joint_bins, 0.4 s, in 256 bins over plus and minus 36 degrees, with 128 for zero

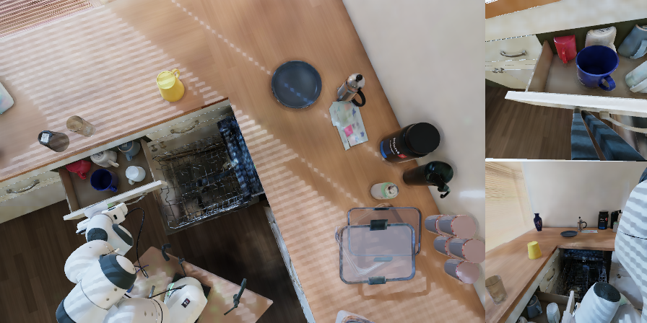R joints 70 28 -2 -146 -2 199 68, 185 509 -127, 13 41 -90, 75 -64 -18, 0. Camera 450 -66 1333, 12 5 -99, 38 -92 0

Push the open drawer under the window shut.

125 141 125 151 129 128 129 0
